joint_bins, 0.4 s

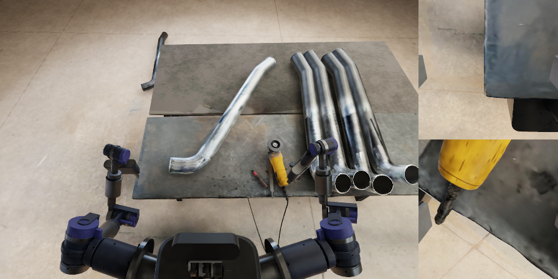R joints 124 -58 -80 -103 35 140 -24, 425 -457 121, 1 0 -100, 64 -77 0, 85. L joints 54 83 -91 -106 -11 141 -20, 434 458 104, 1 0 -100, 1 -100 0, 83. Camera -94 -24 1331, 53 2 -85, 1 -100 -2

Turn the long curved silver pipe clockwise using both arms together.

144 105 115 125 139 108 150 162 93 147 145 162 132 131 113 177
